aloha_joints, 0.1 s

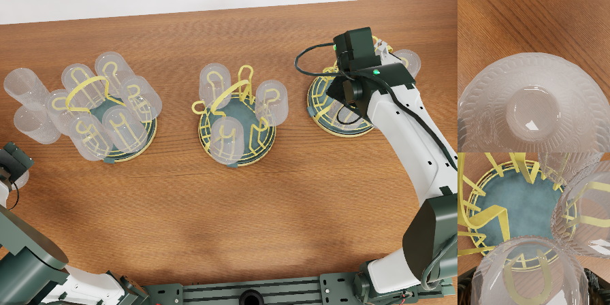R joints 8 96 77 -50 21 45, 387 -255 171, 39 -31 -87, -66 -75 -2, 68. L joints 45 102 58 -12 0 0, 303 551 74, 40 40 -83, 71 -71 0, 93. Camera 15 32 903, 34 0 -94, -6 -100 -2
[0.782, 1.779, 1.016, -0.212, -0.004, 0.003, 0.99, 0.134, 1.683, 1.348, -0.873, 0.364, 0.791, 0.73]

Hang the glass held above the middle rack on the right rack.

[0.781, 1.797, 1.040, -0.202, 0.000, 0.003, 1.00, 0.133, 1.678, 1.306, -0.825, 0.351, 0.777, 0.29]
